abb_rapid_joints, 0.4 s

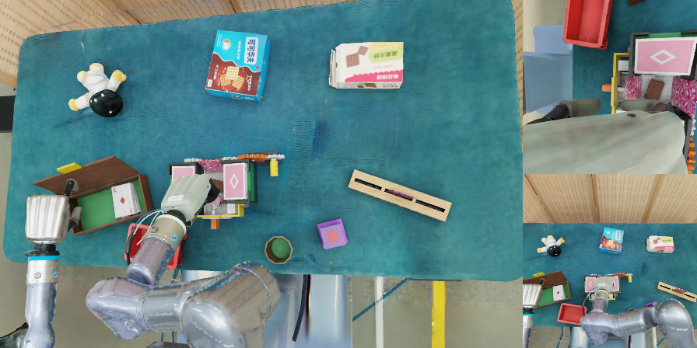R joints 110 -90 38 -90 58 84 -73, 345 38 174, -30 20 -93, 95 6 -29, 23, tips -5 97 110, -20 129 139, -25 92 89, -46 87 89, -60 89 72. L joints -10 -79 -10 -110 70 82 66, 359 346 158, 36 -24 -90, 91 -13 39, 40, tips 27 92 117, 48 135 134, 43 85 81, 56 87 66, 71 88 55. Camera 342 -253 906, 10 19 -98, 1 -98 -19
T_ROB_R: MoveAbsJ [109.7,-89.8,37.7,-90.3,58.2,83.6,-72.7], vmax, fine, tool0;
T_ROB_R: g_MoveTo 23.4;
T_ROB_R: Set_thumb [-4.6,97.4,110.4];
T_ROB_R: Set_index [-19.7,128.5,139.0];
T_ROB_R: Set_middle [-25.0,91.5,89.1];
T_ROB_R: Set_ring [-45.7,87.1,88.7];
T_ROB_R: Set_little [-59.6,88.8,71.6];
T_ROB_L: MoveAbsJ [-10.2,-78.9,-10.3,-109.8,69.8,82.1,65.7], vmax, fine, tool0;
T_ROB_L: g_MoveTo 40.4;
T_ROB_L: Set_thumb [27.1,92.1,117.2];
T_ROB_L: Set_index [48.3,135.0,134.2];
T_ROB_L: Set_middle [43.3,85.2,81.3];
T_ROB_L: Set_ring [55.8,87.1,66.1];
T_ROB_L: Set_little [71.4,87.6,55.4];

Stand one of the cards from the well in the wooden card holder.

T_ROB_R: MoveAbsJ [107.5,-95.7,33.6,-87.1,53.1,80.1,-70.2], vmax, fine, tool0;
T_ROB_R: g_MoveTo 14.4;
T_ROB_R: Set_thumb [-4.5,97.5,110.2];
T_ROB_R: Set_index [-19.6,125.1,138.0];
T_ROB_L: g_MoveTo 38.5;
T_ROB_L: Set_thumb [27.3,91.8,117.7];
T_ROB_L: Set_index [48.3,135.3,134.3];
